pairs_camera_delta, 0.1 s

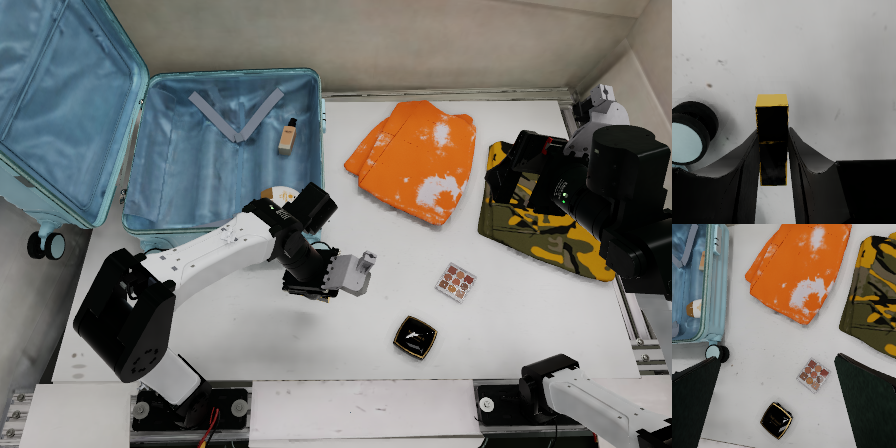R 270 -68 729, -20 -52 83, 96 9 28, 95. L -39 123 943, 42 55 72, -29 83 -47, 22. Camera 955, -1 -51 -86

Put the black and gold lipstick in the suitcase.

R: position x=+0 y=+0 z=+0 | L: position x=-8 y=+2 z=-9 rotation rx=-1.1 ry=+0.0 rz=+1.2 grip=-22
